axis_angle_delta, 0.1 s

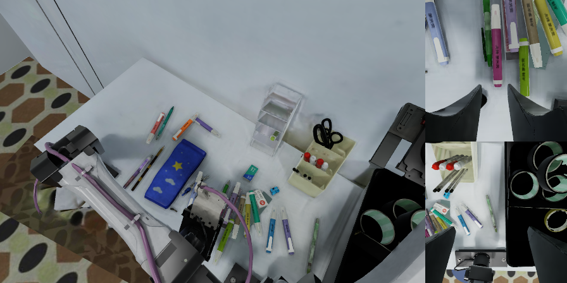R 281 -354 318, 49 -1 -87, 1 -100 1, 87. L 50 -106 70, 69 7 -72, 15 -99 5, 30. Camera -36 -187 717, 40 28 -87, 58 -82 0

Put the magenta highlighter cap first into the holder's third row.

right position: 0.0 0.0 0.0
left position: 0.6 -0.7 -0.9; rotation: -0.28 -0.91 0.31 4.9; gripper: 3.0
